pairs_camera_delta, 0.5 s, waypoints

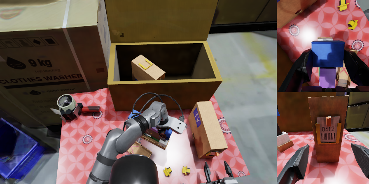R 342 319 746, -6 -83 55, 100 -5 4, 79. L 129 181 758, 32 65 69, -49 74 -47, 52. Camera 899, 0 -55 -83

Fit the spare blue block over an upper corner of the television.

R: position x=+0 y=+0 z=+0 rotation rx=+0.0 ry=+0.0 rz=-0.1 grip=+1 | L: position x=-2 y=+2 z=+3 rotation rx=+0.5 ry=-0.4 rz=+0.4 grip=-41
